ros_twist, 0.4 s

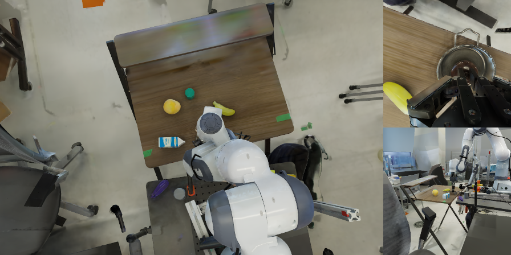R 468 60 36, 0 0 -100, -48 88 0, 14. Camera 283 130 1367, 18 -1 -98, -10 -100 -1

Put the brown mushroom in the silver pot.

twist: {linear: {x: -0.003, y: 0.000, z: 0.000}, angular: {x: 0.00, y: 0.00, z: 0.00}}
gripper: {position: 0.000}
